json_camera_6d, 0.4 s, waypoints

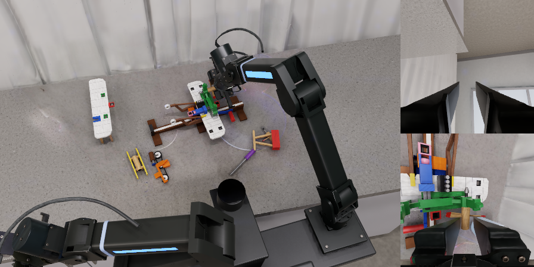R 47 -154 1314, -25 8 96, -33 -94 -1, 22. L -400 276 869, -76 32 57, -4 85 -53, 22. Camera 1146, 0 -52 -85
{"right": {"position": [0.047, -0.154, 1.314], "rotation": [-0.908, 0.323, -0.268, -0.333, -0.943, -0.006], "gripper": 0.022}, "left": {"position": [-0.400, 0.276, 0.869], "rotation": [0.651, 0.426, 0.628, -0.042, 0.846, -0.531], "gripper": 0.022}}

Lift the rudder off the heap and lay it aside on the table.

{"right": {"position": [0.082, -0.147, 1.264], "rotation": [-0.862, 0.442, -0.248, -0.461, -0.887, 0.023], "gripper": 0.021}, "left": {"position": [-0.400, 0.276, 0.869], "rotation": [0.652, 0.428, 0.626, -0.039, 0.844, -0.535], "gripper": 0.021}}
